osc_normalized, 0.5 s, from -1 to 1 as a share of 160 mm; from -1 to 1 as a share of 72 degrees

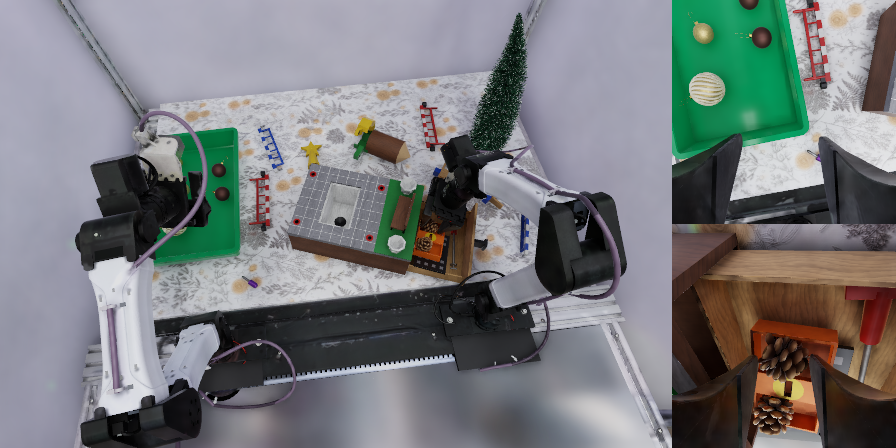R 230 -223 52, 17 16 -97, -40 -89 -21, 44. L 233 303 250, 73 -14 -66, -18 -98 1, 63. Camera -167 44 881, 46 -3 -89, -11 -99 -2

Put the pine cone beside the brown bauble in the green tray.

[-0.027, -0.009, -0.005, -0.004, 0.016, 0.000, -0.02, 0.000, 0.000, 0.000, 0.000, 0.000, 0.000, -0.50]
